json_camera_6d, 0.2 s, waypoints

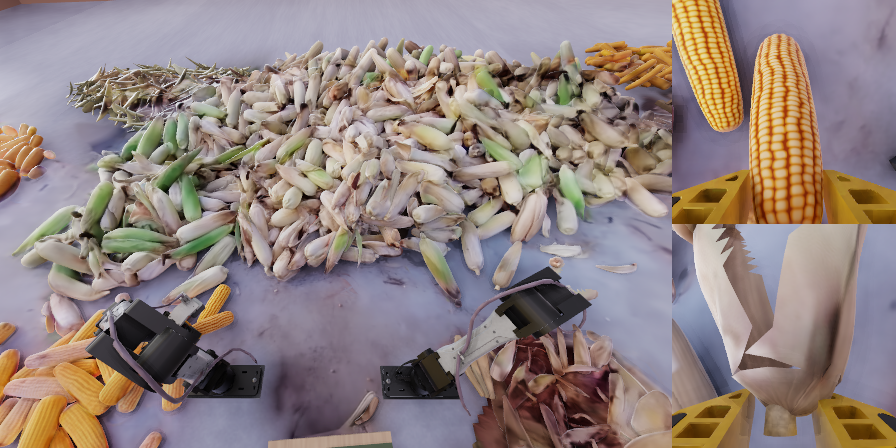R 671 251 889, 61 2 79, 34 90 -29, 31. L -432 323 800, 26 37 89, 84 37 -40, 38. Camera 943, -3 -63 -77
{"right": {"position": [0.671, 0.251, 0.889], "rotation": [0.716, -0.442, -0.541, 0.337, 0.897, -0.288], "gripper": 0.031}, "left": {"position": [-0.432, 0.323, 0.800], "rotation": [0.481, -0.850, 0.214, 0.836, 0.371, -0.404], "gripper": 0.038}}

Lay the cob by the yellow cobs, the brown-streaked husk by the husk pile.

{"right": {"position": [0.702, 0.264, 0.912], "rotation": [0.707, -0.392, -0.589, 0.279, 0.919, -0.278], "gripper": 0.000}, "left": {"position": [-0.438, 0.341, 0.813], "rotation": [0.490, -0.861, 0.139, 0.827, 0.408, -0.386], "gripper": 0.031}}
